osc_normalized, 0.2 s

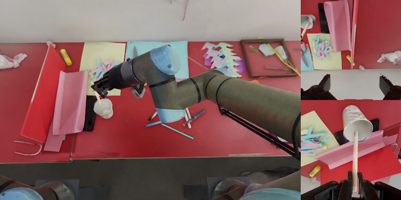R 380 161 182, 11 77 -63, -92 31 23, 11. L 372 380 406, 45 1 -89, 1 100 1, 87. Camera 70 -22 754, 41 -1 -91, -2 -100 1

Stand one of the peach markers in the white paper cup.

[-0.002, 0.000, -0.070, 0.000, 0.000, 0.000, 0.99, 0.000, 0.000, 0.000, 0.000, 0.000, 0.000, -0.99]
